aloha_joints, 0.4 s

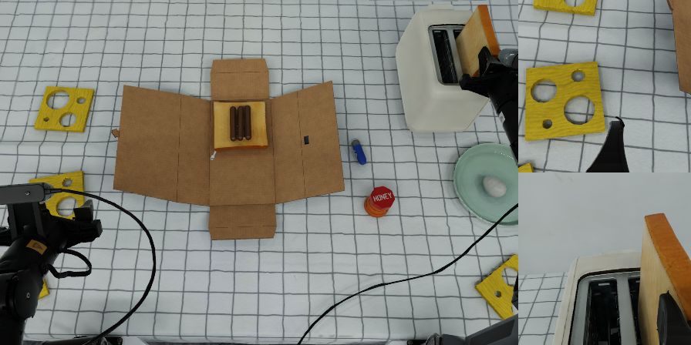R joints -21 101 -61 -45 -33 43, 504 -396 215, 98 4 -21, 3 -100 -9, 13. L joints 7 39 -33 -2 42 1, 217 317 191, 70 7 -71, 10 -100 0, 65. Camera -2 7 857, 39 1 -92, 1 -100 0
[0.125, 0.689, -0.584, -0.038, 0.738, 0.018, 0.66, -0.369, 1.763, -1.058, -0.788, -0.573, 0.744, 0.13]

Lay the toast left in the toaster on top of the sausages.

[0.121, 0.686, -0.584, -0.038, 0.738, 0.018, 0.66, -0.372, 1.654, -1.230, -1.215, -0.437, 1.223, 0.00]
